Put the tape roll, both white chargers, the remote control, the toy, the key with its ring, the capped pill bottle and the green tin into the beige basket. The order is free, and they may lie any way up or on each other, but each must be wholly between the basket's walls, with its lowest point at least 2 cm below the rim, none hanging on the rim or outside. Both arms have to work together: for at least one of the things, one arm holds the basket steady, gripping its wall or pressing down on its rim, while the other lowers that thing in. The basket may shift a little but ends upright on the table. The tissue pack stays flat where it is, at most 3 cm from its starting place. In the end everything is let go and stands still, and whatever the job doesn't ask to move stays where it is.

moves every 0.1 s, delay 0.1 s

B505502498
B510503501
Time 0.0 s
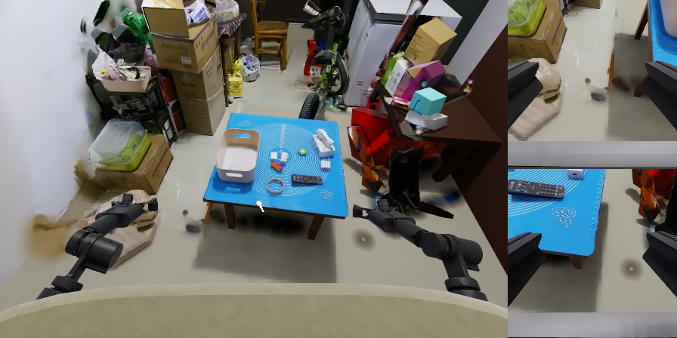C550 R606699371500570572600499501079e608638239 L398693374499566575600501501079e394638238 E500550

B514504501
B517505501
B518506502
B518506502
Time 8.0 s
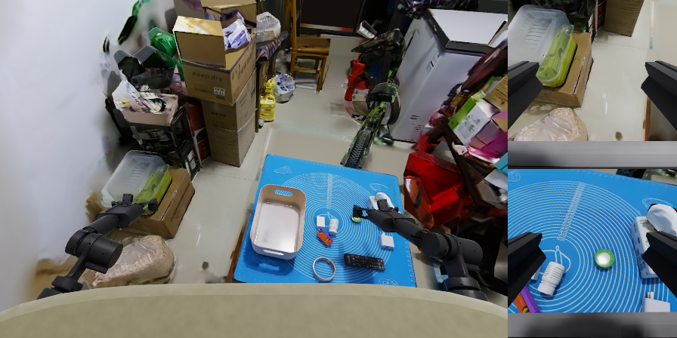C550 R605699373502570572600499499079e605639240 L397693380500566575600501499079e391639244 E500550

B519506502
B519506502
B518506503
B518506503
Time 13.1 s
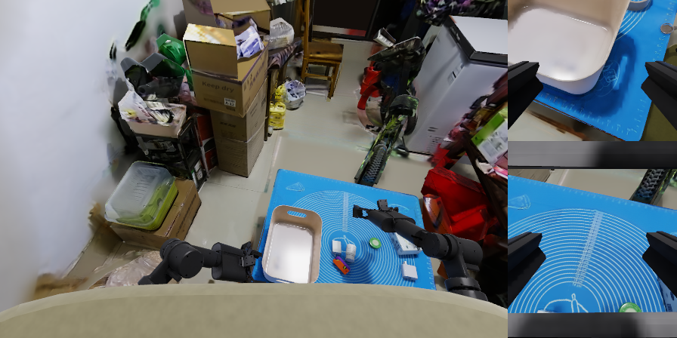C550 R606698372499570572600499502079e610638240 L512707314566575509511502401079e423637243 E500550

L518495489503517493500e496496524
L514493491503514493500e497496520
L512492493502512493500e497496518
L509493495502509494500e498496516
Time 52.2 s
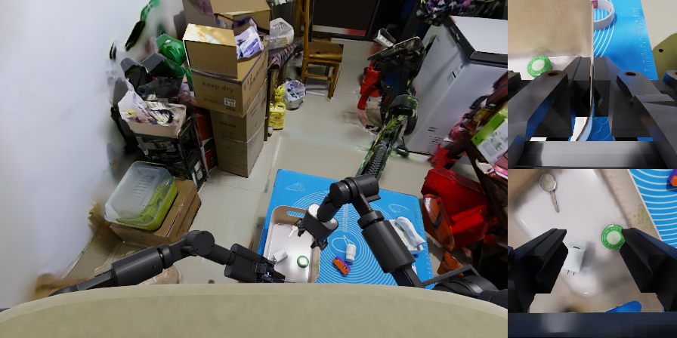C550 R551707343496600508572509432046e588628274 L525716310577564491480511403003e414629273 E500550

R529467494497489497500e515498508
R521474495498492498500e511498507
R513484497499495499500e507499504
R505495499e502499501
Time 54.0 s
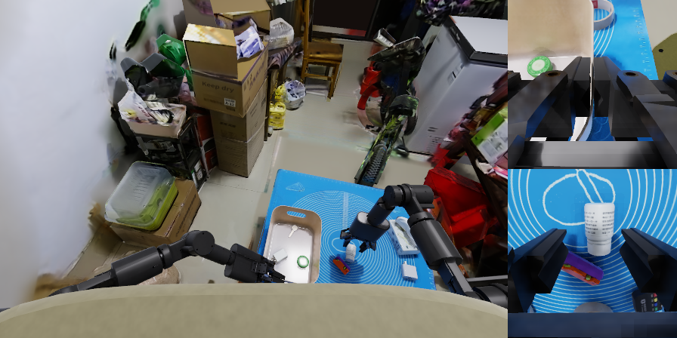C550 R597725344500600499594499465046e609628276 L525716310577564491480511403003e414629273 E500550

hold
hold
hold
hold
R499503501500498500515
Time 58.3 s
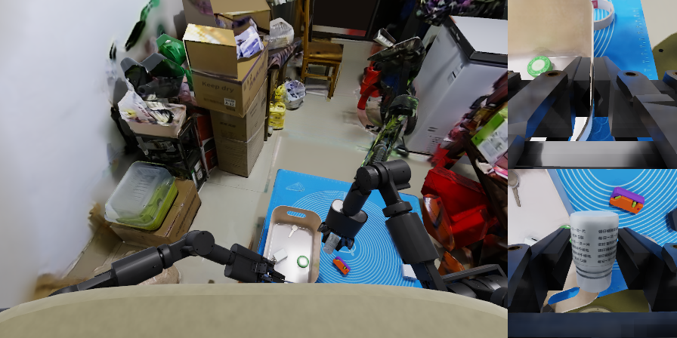C550 R567697335501600497583498444035e595628276 L525716310577564491480511403003e414629273 E500550

hold
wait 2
R491506499500501500500e494500498
R469522493500505500500e480501492
R446536486501508500500e466501486
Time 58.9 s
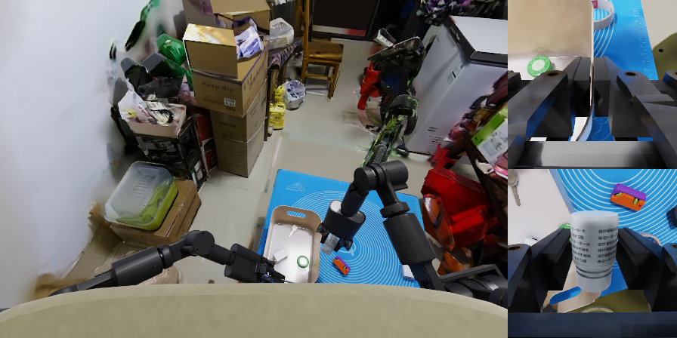C550 R564700334501600497581497441035e592628275 L525716310577564491480511403003e414629273 E500550

R433539481502507500500e459499483
R436532479502505501500e462497484
R456518485502503501500e475497489
R482506494e489498496
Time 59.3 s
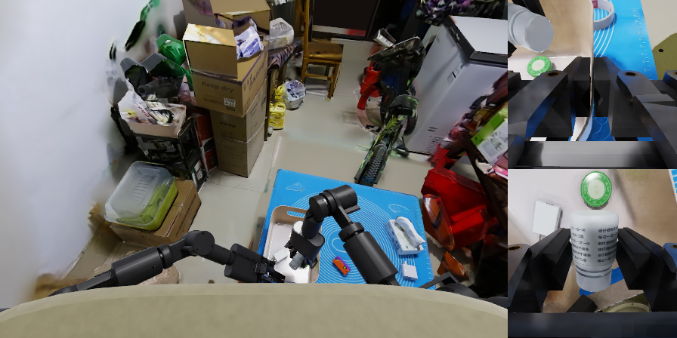C550 R539714325500600499574499433035e578628269 L525716310577564491480511403003e414629273 E500550

R496501499
hold
hold
hold
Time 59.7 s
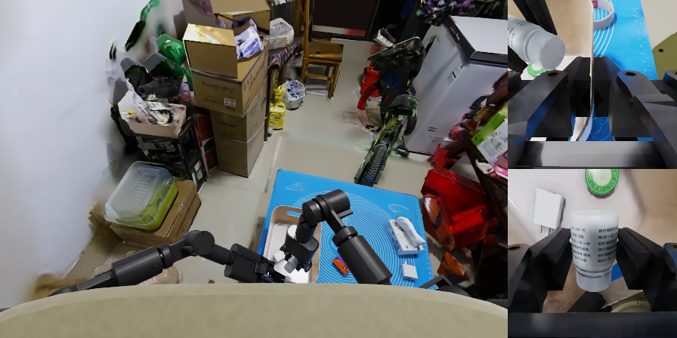C550 R536716324500600499574499433035e576628267 L525716310577564491480511403003e414629273 E500550

R500505500
R500511500
R500514500
R500514500
R500513500e507499507
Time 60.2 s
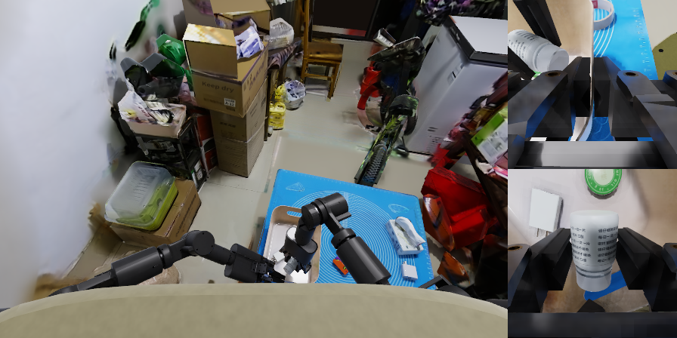C550 R536720325500600499574499433035e576628268 L525716310577564491480511403003e414629273 E500550

R500513500e508498508
R501513501
R500513501
R500513500
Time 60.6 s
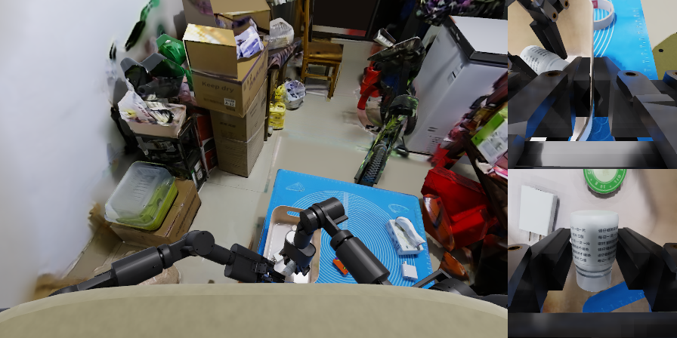C550 R536726324500600499574499433035e578627270 L525716310577564491480511403003e414629273 E500550

R500513500
R500513500
R500513500
R500513500e502496509
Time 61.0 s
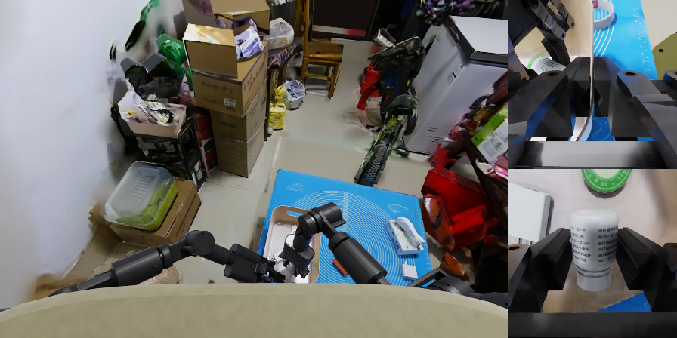C550 R536733324500600499574499433035e577626271 L525716310577564491480511403003e414629273 E500550

R499512501e503495510
R500511501
R500508501
R500505500
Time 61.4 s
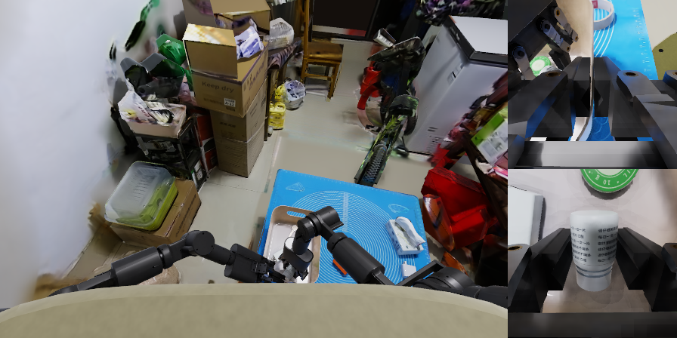C550 R536738324500600499574499433035e577625274 L525716310577564491480511403003e414629273 E500550

R499504500
R500501500500500500514
R500499500500500500514
R500499500500500500512
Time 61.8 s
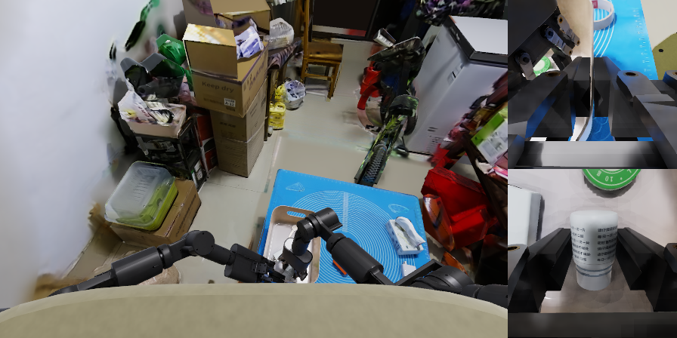C550 R536739325500600499574500433041e577625274 L525716310577564491480511403003e414629273 E500550

Re503498504
R500494500e506500503
R500488501
R500487500
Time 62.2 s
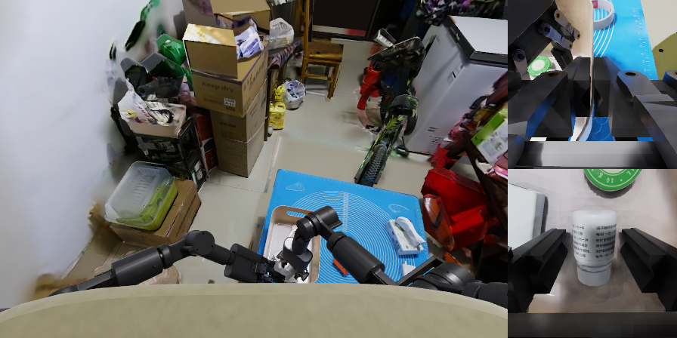C550 R536736325500600500574500433047e578625275 L525716310577564491480511403003e414629273 E500550

R501487500
R501487500
R500487500
R500493499
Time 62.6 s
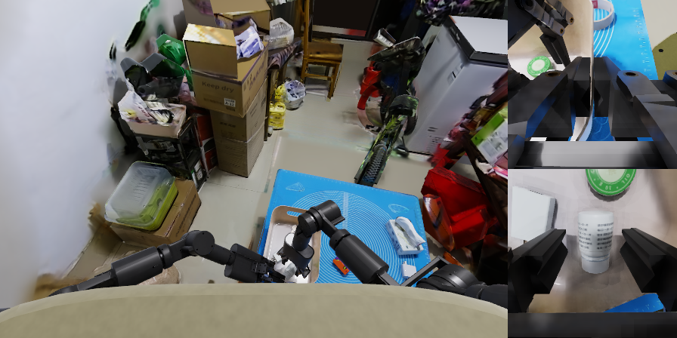C550 R536731326500600500574500433047e580626274 L525716310577564491480511403003e414629273 E500550

hold
hold
hold
hold
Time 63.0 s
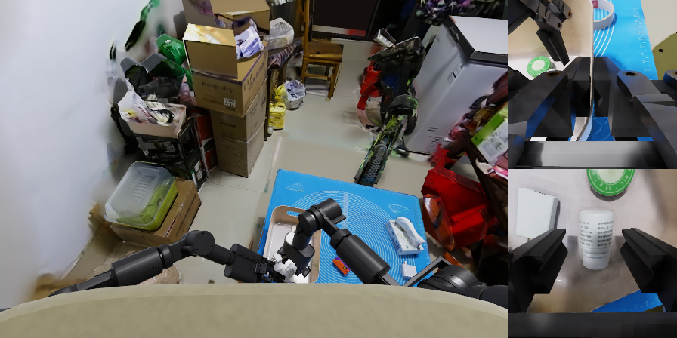C550 R536729326500600500574500433047e581626273 L525716310577564491480511403003e414629273 E500550

R501497500e500500500
R503491501e503502497
R507484500501499499500e507505494
R511477498e510507490
R514472495502500499500e513508487
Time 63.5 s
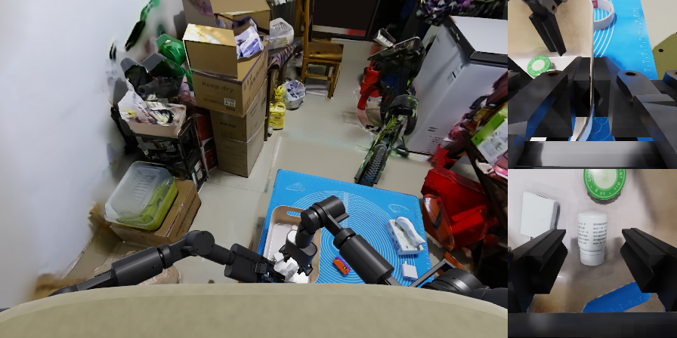C550 R538724325500600500574500433047e583628271 L525716310577564491480511403003e414629273 E500550

R516469492503500498500e515509485
R518467488502499498500e514508485
R517466486502499499500e514508485
R517469483502499499500e514507485
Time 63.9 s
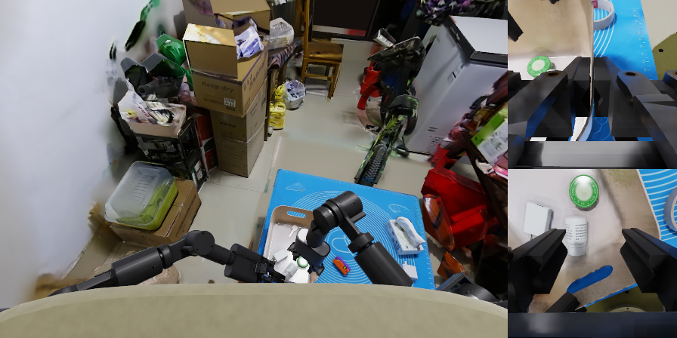C550 R545710322502600504575501434047e589631266 L525716310577564491480511403003e414629273 E500550

R516473484502499499500e512505487
R512480487e508504490
R507488491e504502495
R503496496e502500498
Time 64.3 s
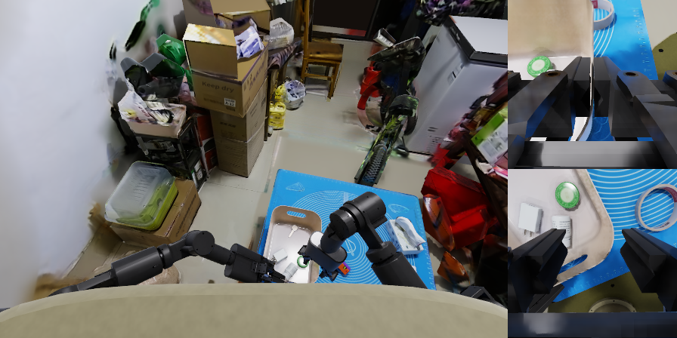C550 R550700316503600506576501435047e593633261 L525716310577564491480511403003e414629273 E500550

hold
hold
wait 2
R510507497502499498500e508502494
R534524488505497494500e530507476
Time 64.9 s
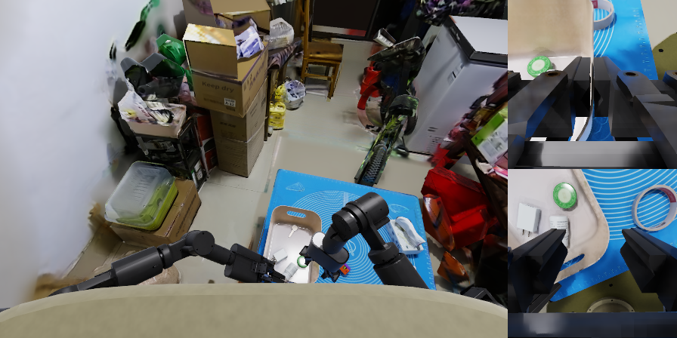C550 R552700315504600507576501435047e596634258 L525716310577564491480511403003e414629273 E500550

R558539474508495491500e555507457
R569542458509491491500e572501444
R562534448507487493500e573490443
R546523447504486496500e562483452
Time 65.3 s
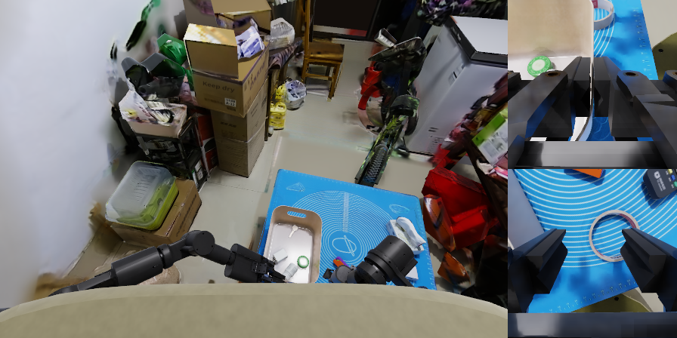C550 R575715303513597520582500443047e617635243 L525716310577564491480511403003e414629273 E500550

R526511463501491498500e538485471
R511504483500497499500e515493489
R502500497
hold
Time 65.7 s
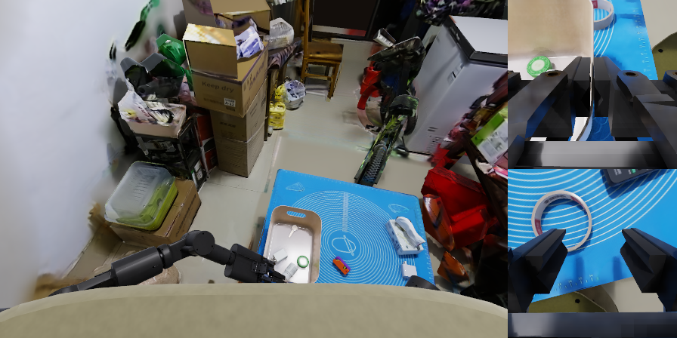C550 R585719290514596523588499452047e632630231 L525716310577564491480510403003e414629273 E500550

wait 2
R501506502500500500494
R501511504500500500494
R501511504500500500489
R502512504500500500490
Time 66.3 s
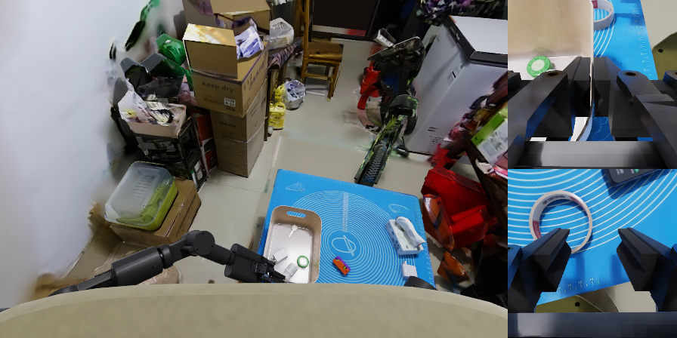C550 R586722291514596523588499452040e632630232 L525716310577564491480510403003e414629273 E500550

R502513504500500500492e503499510
R501511503e504499511
R501510504
R501512504
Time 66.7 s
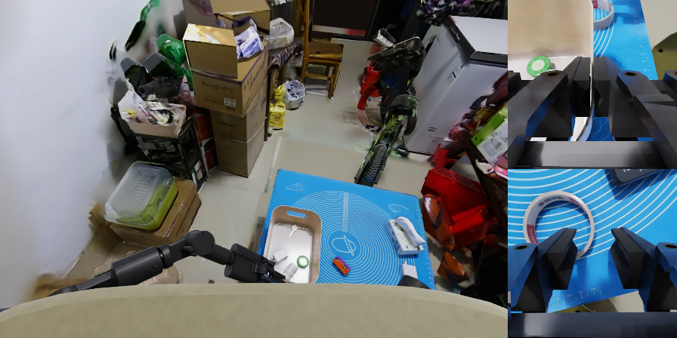C550 R586727292514596524588499452030e633630234 L525716310577564491480510403003e414629273 E500550

R501511504
R502511504
R502512504
R502513503
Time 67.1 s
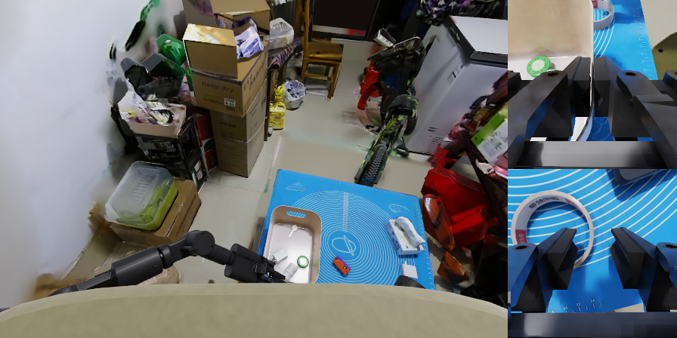C550 R587733294514596524588499452030e632631235 L525716310577564491480510403003e414629273 E500550

R501513503
R501513503
R501509503500500500494e500500506
R501505502500500500494e501500505
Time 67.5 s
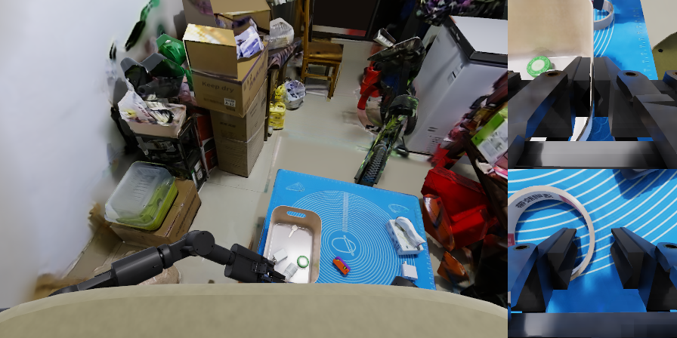C550 R588738295514596523588499452029e631631236 L525716310577564491480510403003e414629273 E500550

R501502501500499500489
R500500500500500500489
R500500500500500500489
R499500500500500500492
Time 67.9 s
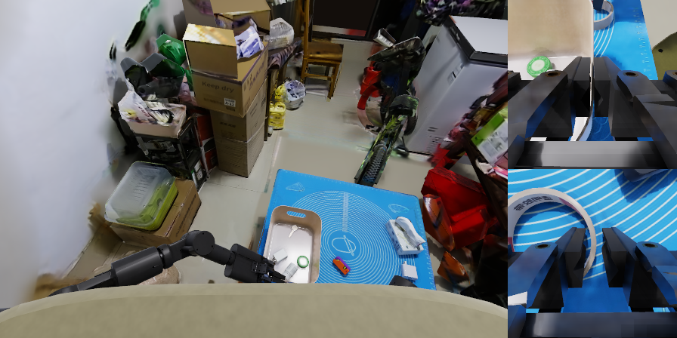C550 R588739296513596524588499452012e631631237 L525716310577564491480510403003e414629273 E500550

R500497500500500500494
R500494500500500500495
R500490500500500500495
R500487500500500500495
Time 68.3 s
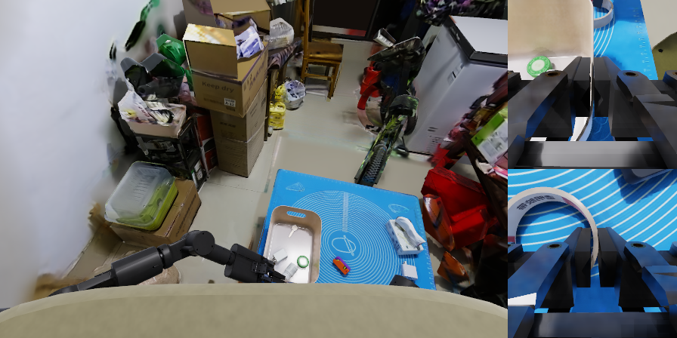C550 R588737296513596524588500452005e631631237 L525716310577564491480510403003e414629273 E500550

R500486500500500500495
R500486500500500500504
R501486500
R500486500
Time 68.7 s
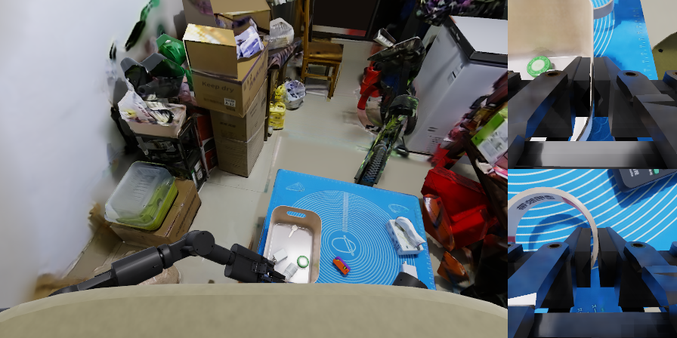C550 R588731295513596524588500453005e633630237 L525716310577564491480510403003e414629273 E500550

R500486501
R500492500
R500492500e506497508
R500488500e507496510
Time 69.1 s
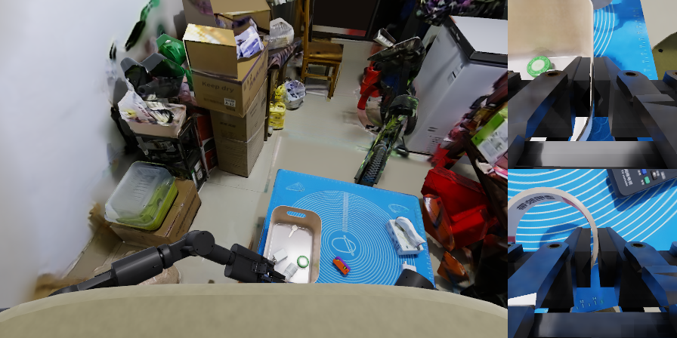C550 R588727296513596524588500453005e635630238 L525716310577564491480510403003e414629273 E500550

R500486501
R500486501
R500486500
R501486500
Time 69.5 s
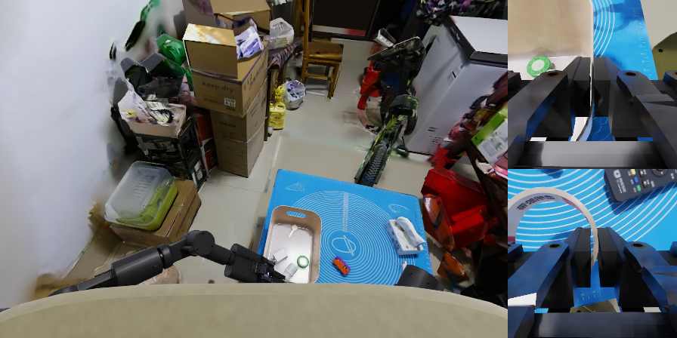C550 R588721296513596524588499453005e637628241 L525716310577564491480510403003e414629273 E500550

R500487500e507495512
R500492501e506495513
R501491502
R500488500
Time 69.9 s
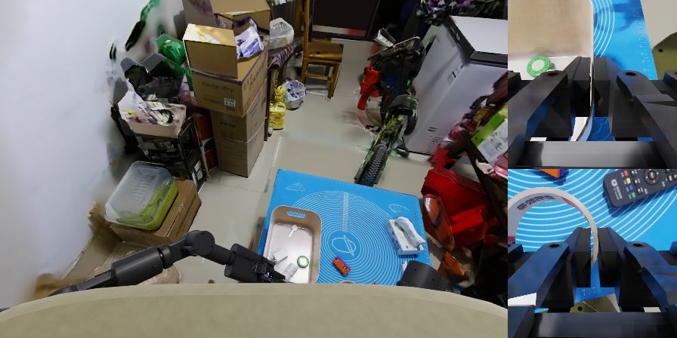C550 R588716296513596524588500453005e639627245 L525716310577564491480510403003e414629273 E500550

R499487500
R500486500e506495514
R500486500e512488529
R501486502
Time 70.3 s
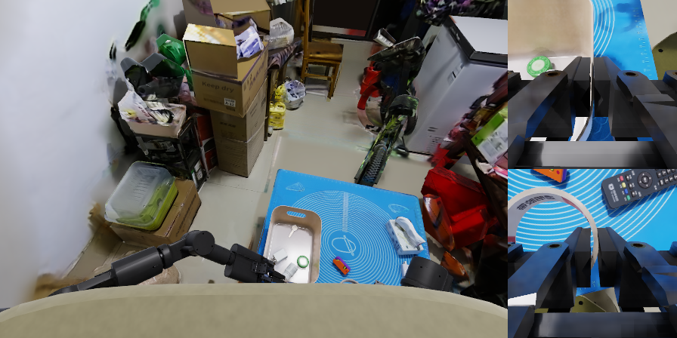C550 R588711295513596523588500452005e641625249 L525716310577564491480510403003e414629273 E500550

R500485503
R500491501
R500497503
hold
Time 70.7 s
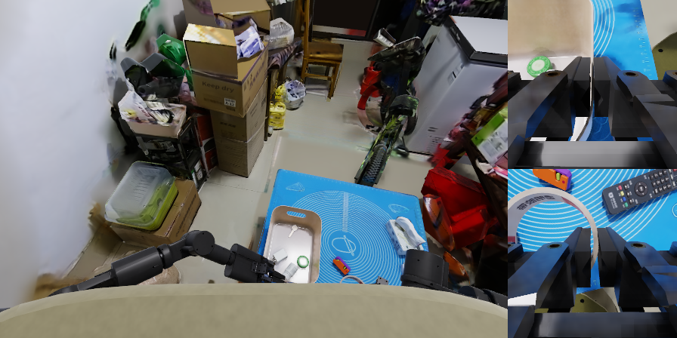C550 R588706297513596524588500453005e644620262 L525716310577564491480510403003e414629273 E500550

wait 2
R494500512501499500500e493503504
R478501543504496499500e475510515
R458499574506493499500e453516527
R444492588505491499500e438514534
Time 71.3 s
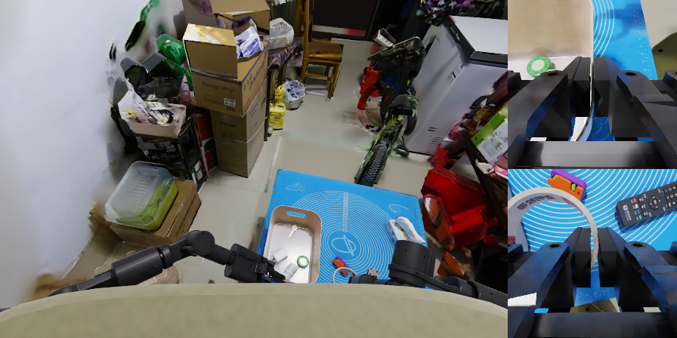C550 R579707313513595529591500459005e634622268 L525716310577564491480510403003e414629273 E500550

R440485582504491499500e433508535
R446484564502492500500e442501529
R464488537500495501500e463498518
R484494513e485498507
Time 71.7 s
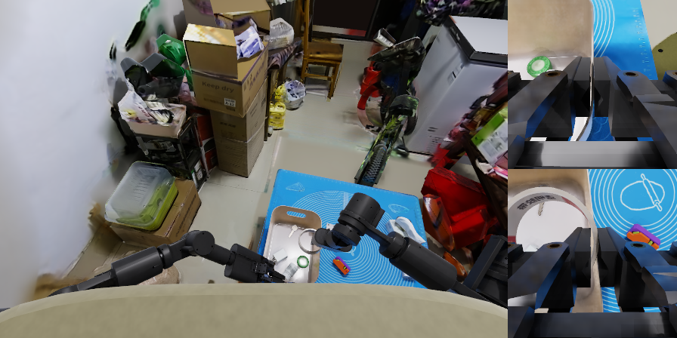C550 R559702339510594533595500469005e614625278 L525716310577564491480510403003e414629273 E500550

R496498502
hold
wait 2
R500501502e499500500
R497505509500498500500e495500501
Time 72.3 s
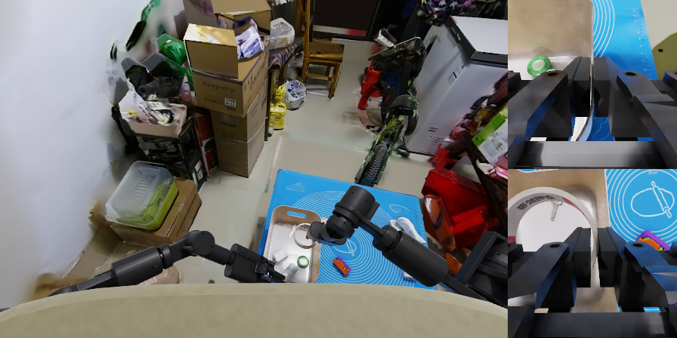C550 R556701341510594533595501470005e610625280 L525716310577564491480511403003e414629273 E500550

R494511517500497500500e490499503
R492515523500496500500e486498505
R491518526499494500500e482498506
R490521527498493500500e479497507
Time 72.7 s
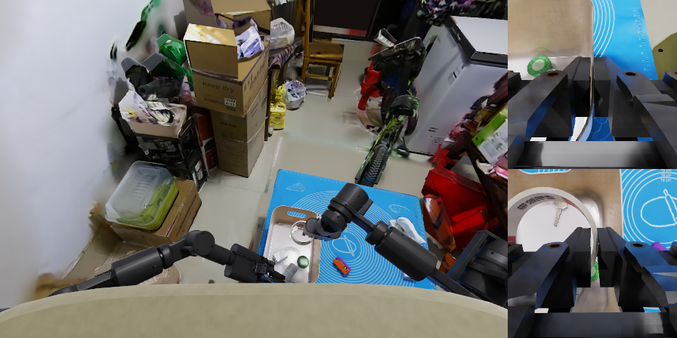C550 R554707348508594533597500476005e605624281 L525716310577564491480511403003e414629273 E500550

R489525525498493500500e477496507
R488526522498492500500e477495507
R488527517498491500500e477495506
R488527511498491501500e478495505
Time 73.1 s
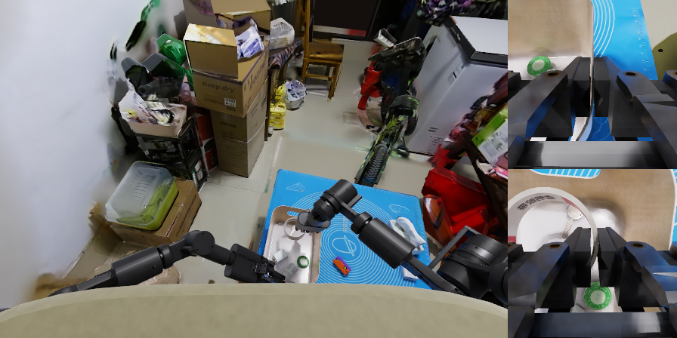C550 R550718358505595530599499488005e596623284 L525716310577564491480511403003e414629273 E500550

R488525506498492501500e481494505
R488523501498493501500e482494505
R489519498498493500500e484495503
R491513497499495500500e488496502
